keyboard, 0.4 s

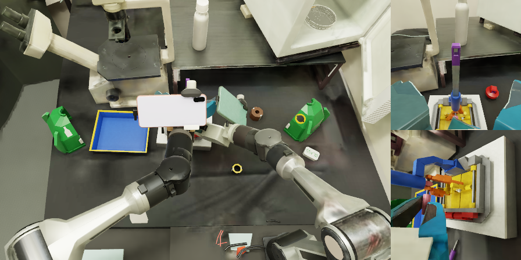R 11 723 397, -60 58 54, 68 73 -3, 9. L 8 609 426, 7 33 94, 100 -1 -7, 9. Camera 846, 4 89 46, 100 -5 0

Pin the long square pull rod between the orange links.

R> w6 x7 L> x7
